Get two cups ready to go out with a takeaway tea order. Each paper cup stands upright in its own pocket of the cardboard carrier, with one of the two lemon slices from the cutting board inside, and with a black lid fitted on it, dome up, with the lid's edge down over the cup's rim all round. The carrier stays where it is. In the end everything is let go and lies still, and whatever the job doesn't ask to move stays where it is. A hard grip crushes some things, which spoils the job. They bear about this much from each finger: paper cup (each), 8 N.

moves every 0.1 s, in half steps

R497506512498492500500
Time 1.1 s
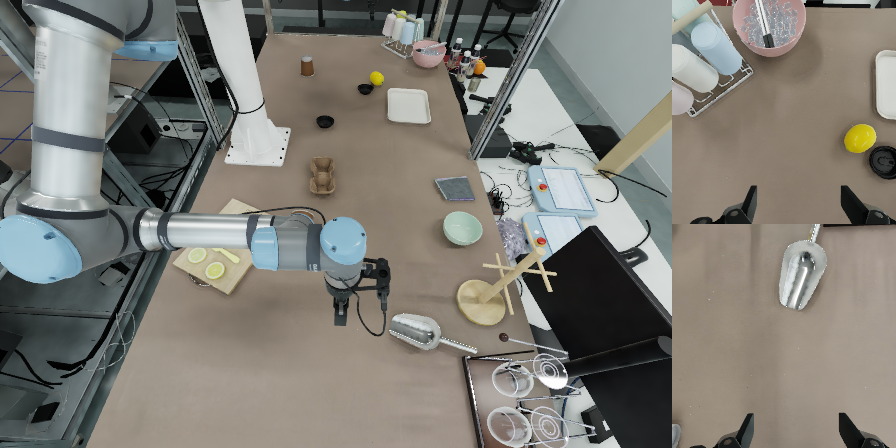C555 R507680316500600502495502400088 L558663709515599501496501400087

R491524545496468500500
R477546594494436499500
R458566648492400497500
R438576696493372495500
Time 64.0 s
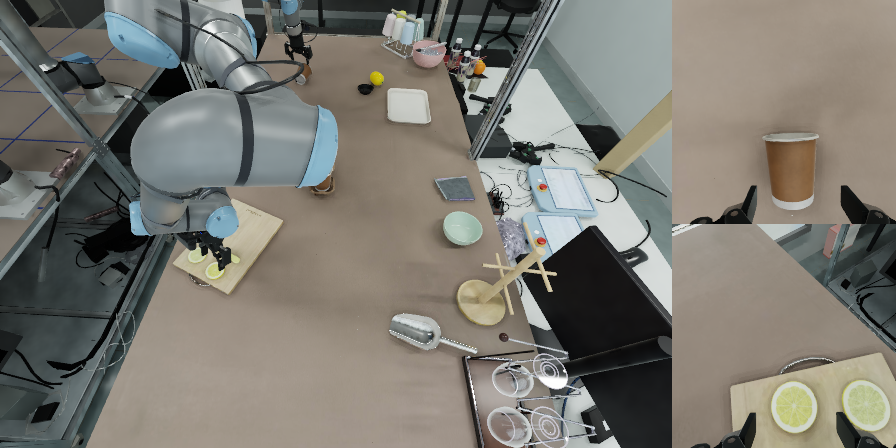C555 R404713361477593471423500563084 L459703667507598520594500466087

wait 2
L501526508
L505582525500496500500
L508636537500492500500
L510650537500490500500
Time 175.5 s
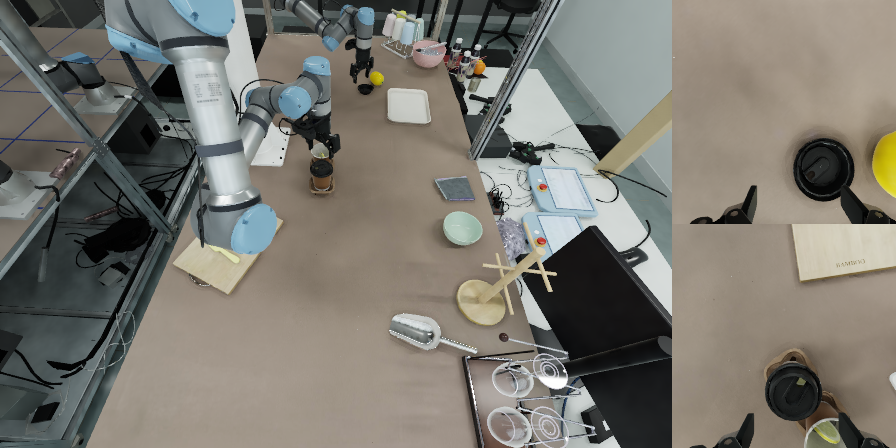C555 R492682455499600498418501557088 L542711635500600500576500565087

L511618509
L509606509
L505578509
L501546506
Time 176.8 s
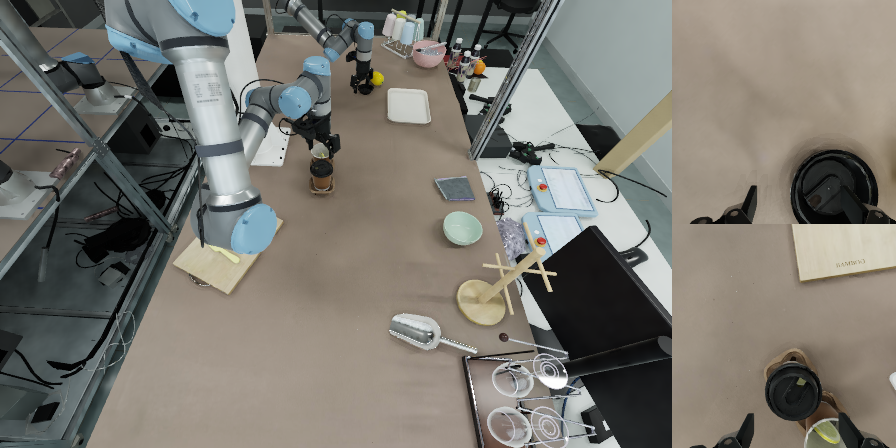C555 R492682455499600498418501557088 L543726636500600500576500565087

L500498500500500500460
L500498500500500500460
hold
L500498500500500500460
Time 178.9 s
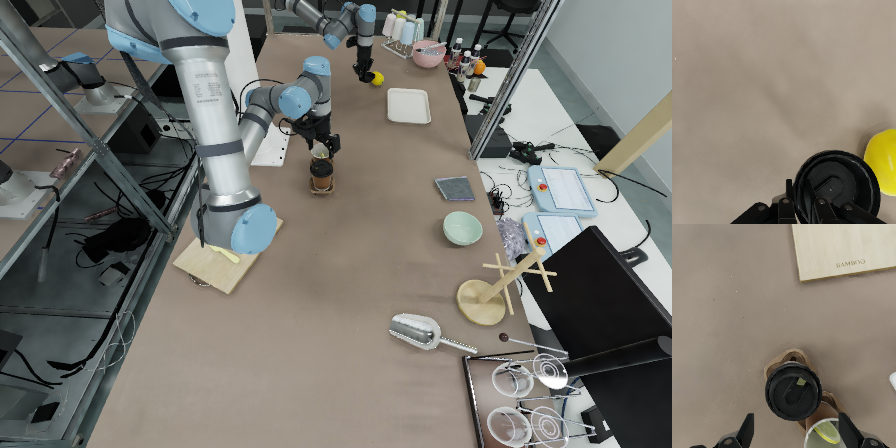C555 R492682455499600498418501557088 L543708636500600500576500565016

hold
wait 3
L502502496500502500490
L504502486498508498490
L508504469495516493490
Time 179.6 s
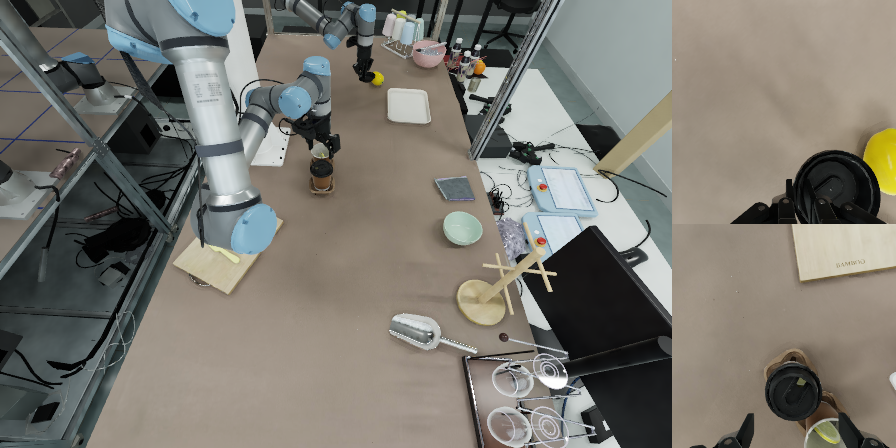C555 R492682455499600498418501557088 L543708636500600500577500564016

L513504445489526491490
L518506422486538486490
L521504396480550481490
L522502372477560475490
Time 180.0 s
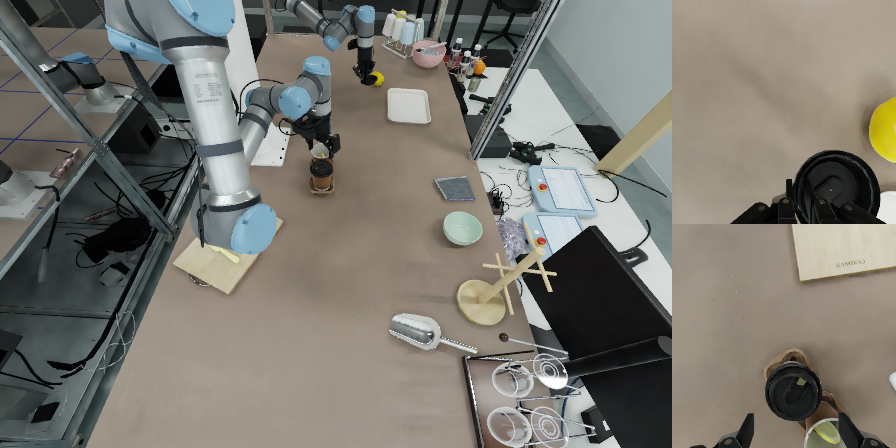C555 R492682455499600498418501557088 L545708627505600494585499553016

L518498347473570471490
L513492326470578464490
L505484305465584459490
L495472288461590455490
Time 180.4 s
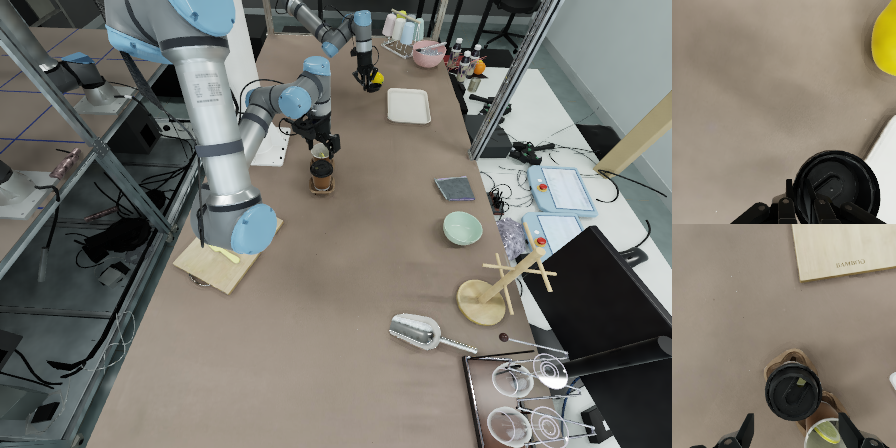C555 R492682455499600498418501557088 L548707608514597479596491525016

L485460275456594450490
L470446265452596444490
L455432259449596439490
L436416259446594433490
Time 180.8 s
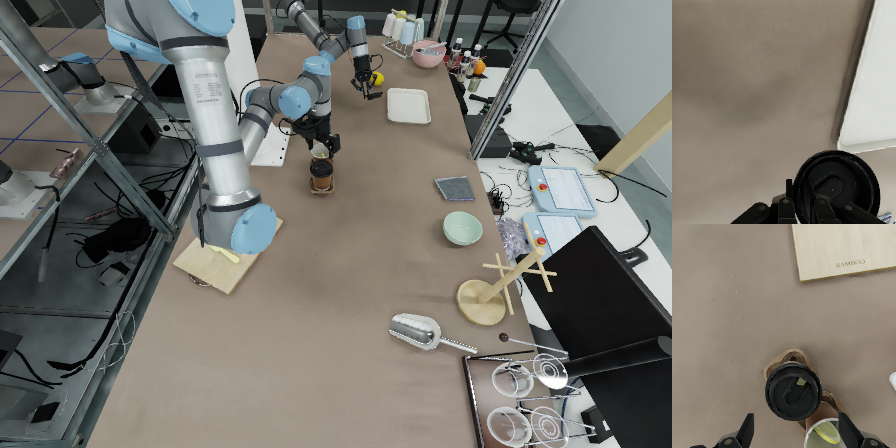C555 R492682455499600498418501557088 L545702580522586454595471490016

L420400261440592430490
L431420320454568446490
L420408327450564444490
L407394336445562439490
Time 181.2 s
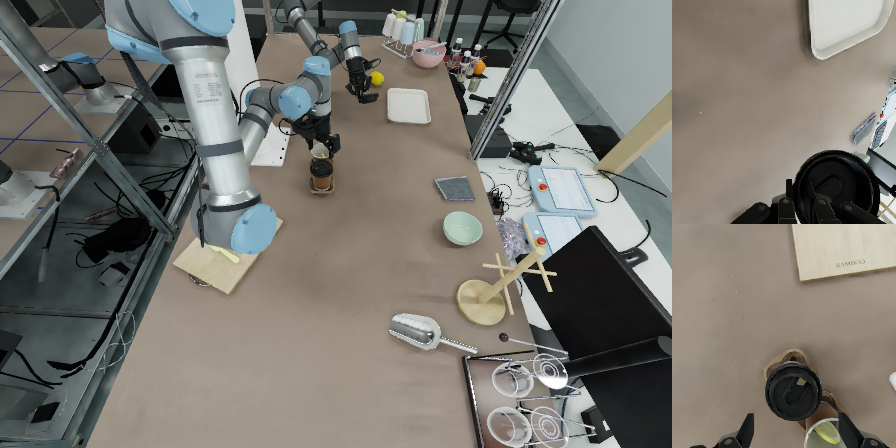C555 R492682455499600498418501557088 L537691556522567429577444470016

L391374336438564432490
L374356340428562427490
L362342356425558424490
L356334378420550426490
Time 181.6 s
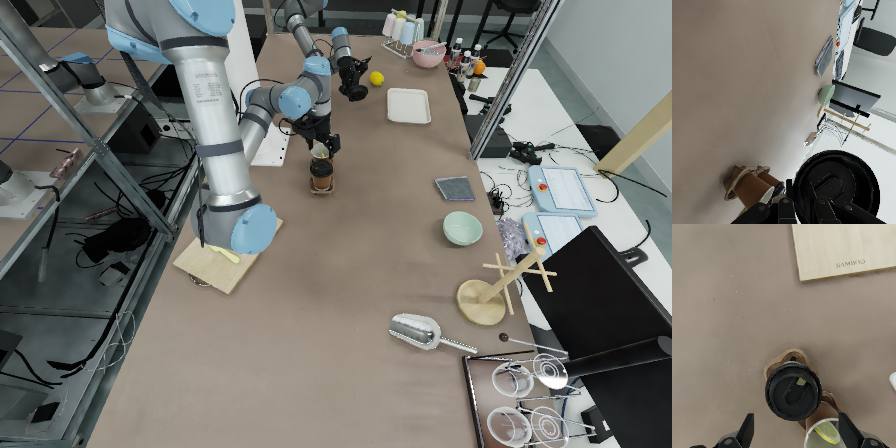C555 R492682455499600498418501557088 L523675536516539409548417473016

L355332402416542427490
L358332428416534431490
L362338455415526435490
L370346478414518441490
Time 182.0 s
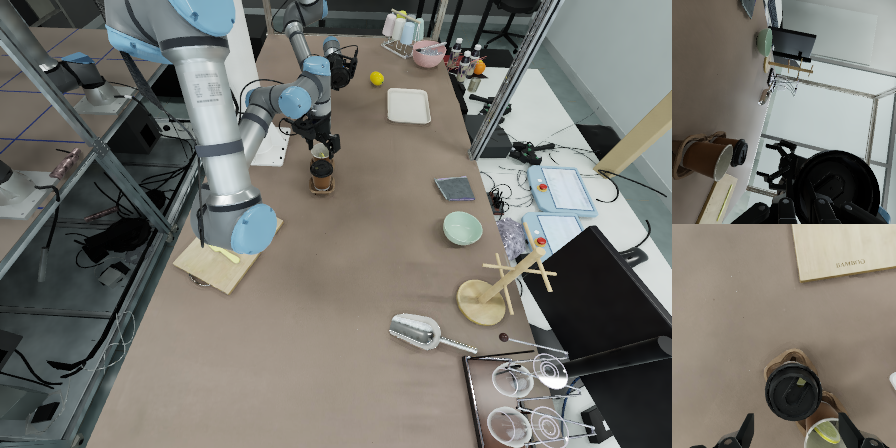C555 R492682455499600498418501557088 L506654526507502400519402499016

L379356500418512446490
L391368517419506452490
L402382530424500461490
L415398540429496467490
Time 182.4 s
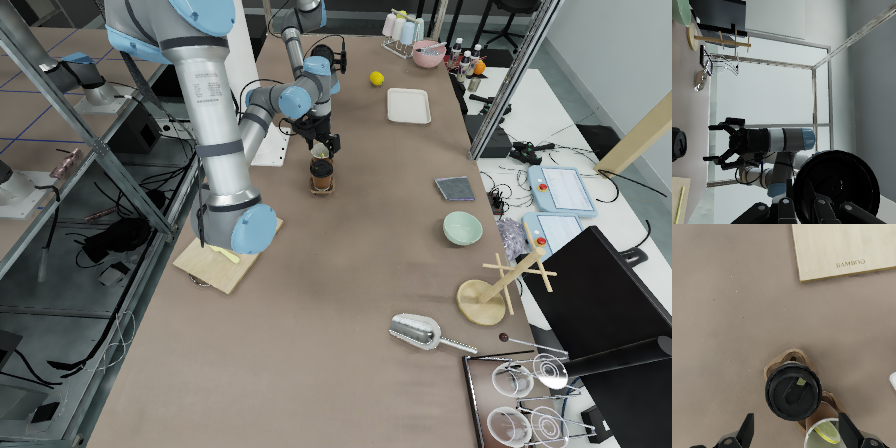C555 R492682455499600498418501557088 L493638527500468405498405532016

L426412545435494472490
L438428547442492479490
L448442546450492482490
L459454541457492487490
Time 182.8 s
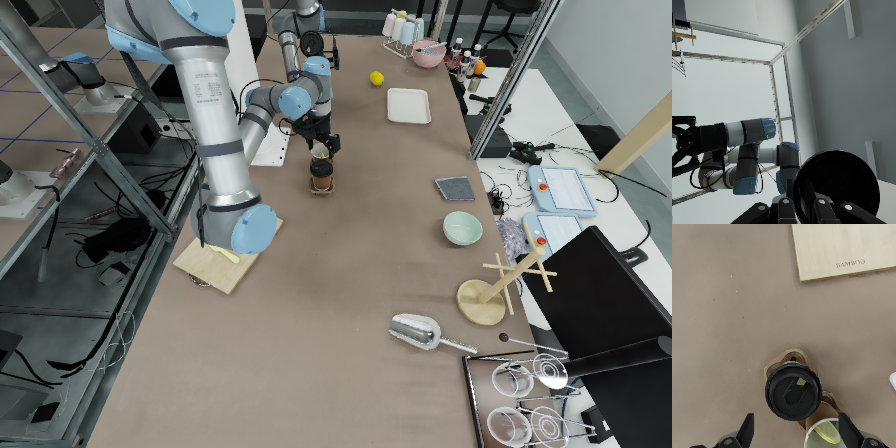C555 R492682455499600498418501557088 L485628533498446416488417554016

L468466534467494490490
L477476525475494493490
L486486516484496496490
L491492507490498499490
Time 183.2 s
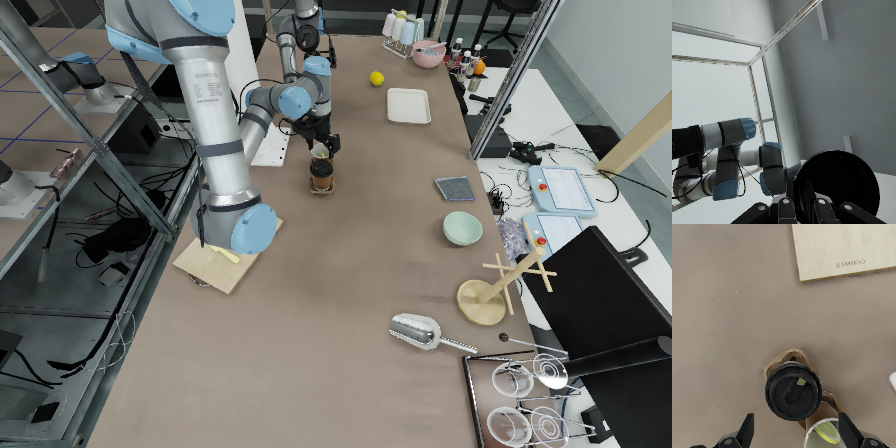C555 R492682455499600498418501557088 L482625536498436423484424563016

L496498503
hold
hold
hold
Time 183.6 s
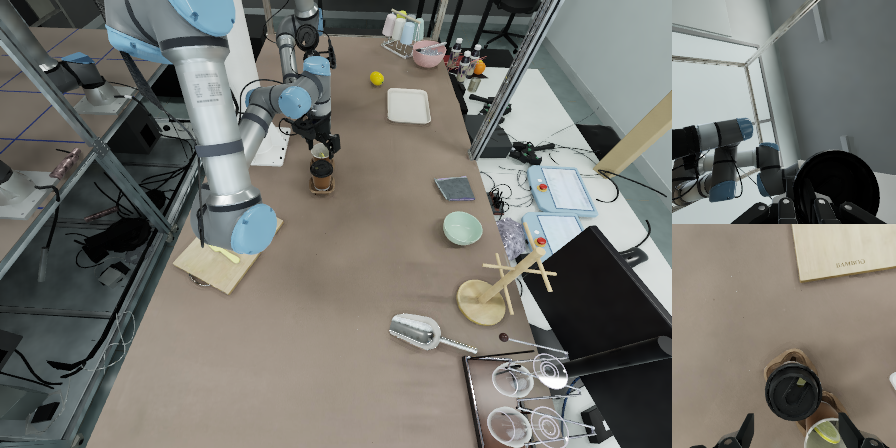C555 R492682455499600498418501557088 L482625537498435424483425564016

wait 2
R503482545511490495500
R507424658538466484500
R498332800574434469500
R496338780570438470500
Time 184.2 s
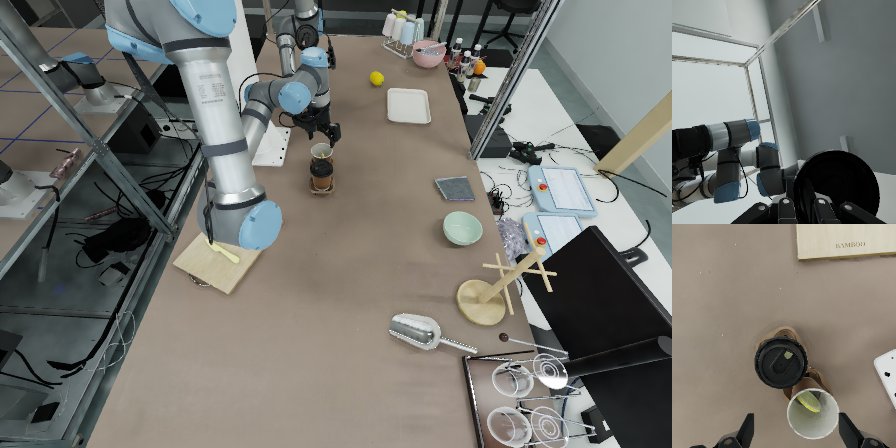C555 R492674471504599511412498547088 L481625537498435424484425564016

R494366721555450476500
R467288772575436465500
R469328708558450473500
R472360662547462477500
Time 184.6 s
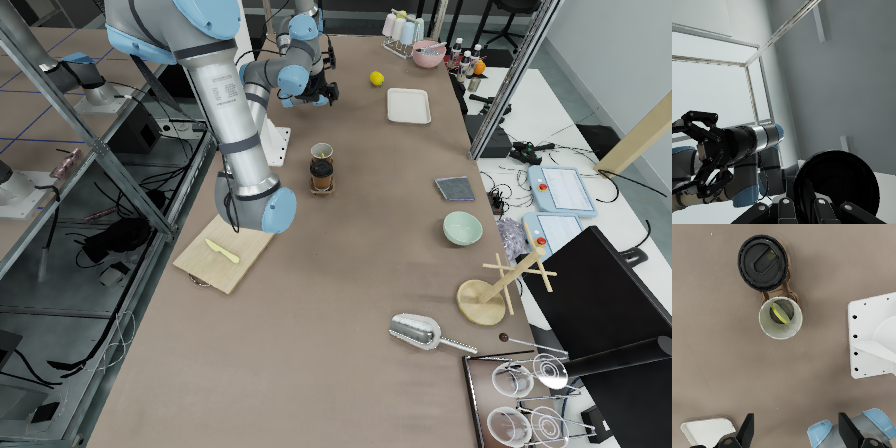C555 R490654501510591540403500524088 L481625536498435424484425564016

R445280707569448466500
R455322658553460474500
R431252689571448462500
R443302640556460470500
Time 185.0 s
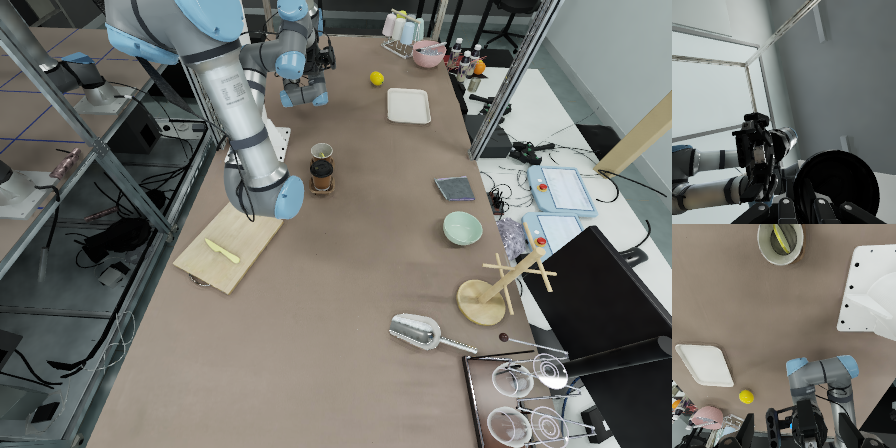C555 R485631522510578562401508506088 L481625537498435424484425564016

R441312618552464472500
R459368576537476480500
R472414547524484489500
R485450526513492493500
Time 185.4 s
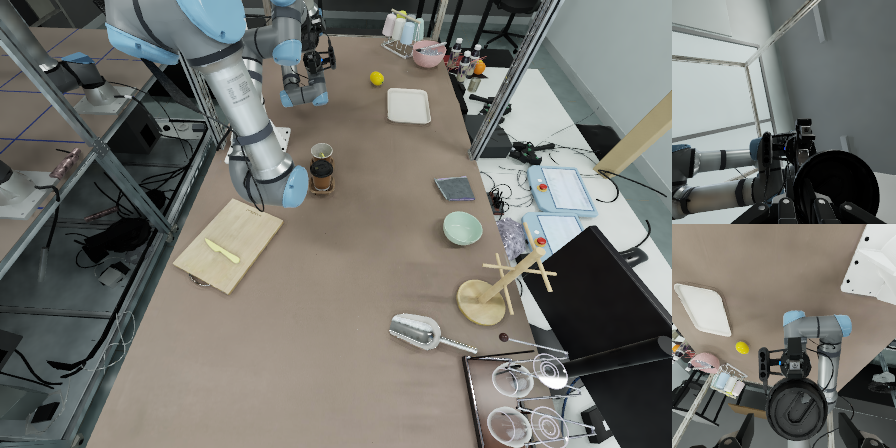C555 R479613533509565576401517497088 L481625537498435424484425564016

R492474513506496497500
R495488505
R498492504
R498496502
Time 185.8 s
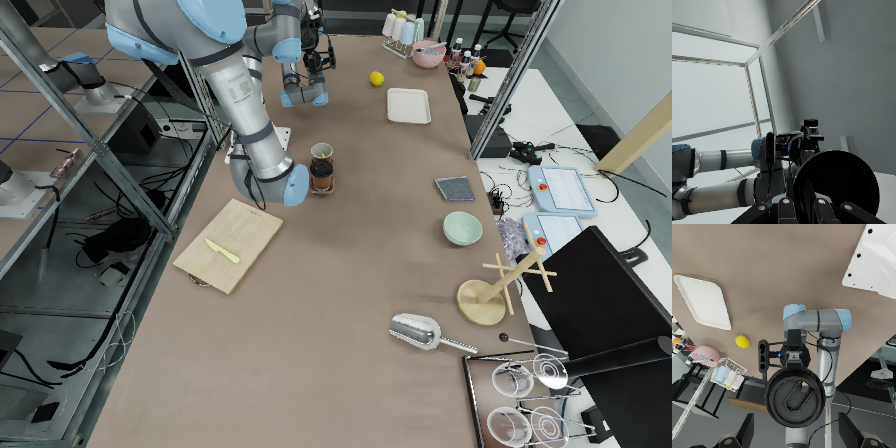C555 R479611535508563577402518496088 L482625537498435424484425564016

hold
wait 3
R504518521
R505550561
R504566581
